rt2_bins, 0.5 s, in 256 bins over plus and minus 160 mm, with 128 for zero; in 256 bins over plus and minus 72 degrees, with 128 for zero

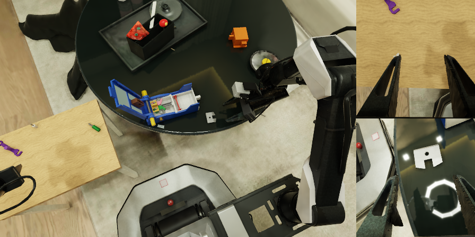R 343 -300 46, 15 80 -59, 91 -34 -23, 57. L 389 355 153, 58 3 -81, 5 -100 1, 48. Camera 157 -33 742, 31 -13 -94, -39 -92 0

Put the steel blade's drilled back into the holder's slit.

0 130 134 116 130 103 139 108 128 128 128 128 128 128 130
